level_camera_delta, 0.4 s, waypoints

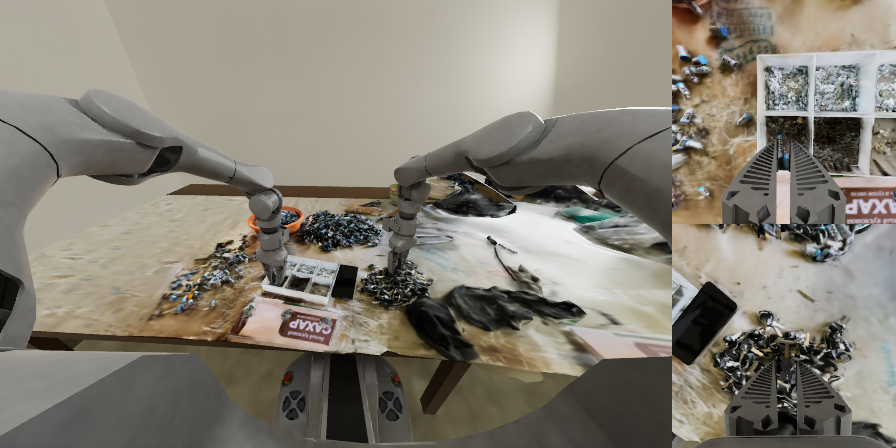R 242 535 570, 0 100 0, 88 0 48, 36. L -231 553 520, -9 100 2, 97 9 -23, 21. Base. Camera 588, 0 50 87, 100 0 0

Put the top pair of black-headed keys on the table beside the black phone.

R497501502500500501499 L500500500500500500499 B500500500
